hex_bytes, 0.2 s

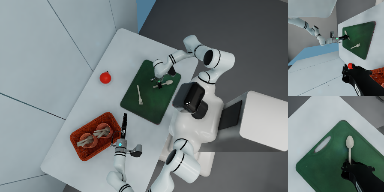R 105 1294 467, 6 100 2, 31 0 -95, 17. L -108 1053 189, 5 30 95, -19 94 -28, 28. Camera 1312, 0 96 29, 100 0 0

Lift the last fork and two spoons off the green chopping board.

7F68037FE803807809D328008008008008008008B3
